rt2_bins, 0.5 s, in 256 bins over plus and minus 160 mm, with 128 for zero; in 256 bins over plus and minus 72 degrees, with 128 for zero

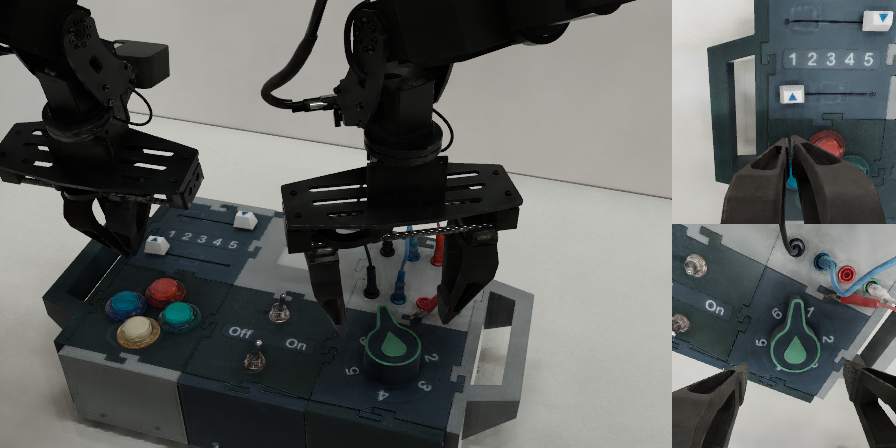R 295 -36 150, -1 -2 -100, 30 -96 2, 67. L 360 189 131, 20 -1 -98, -10 -99 -1, 0. Camera -117 -55 545, 78 12 -62, 15 -99 0

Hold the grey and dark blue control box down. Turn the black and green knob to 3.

0 128 126 104 129 128 128 3 129 129 96 128 128 127 255
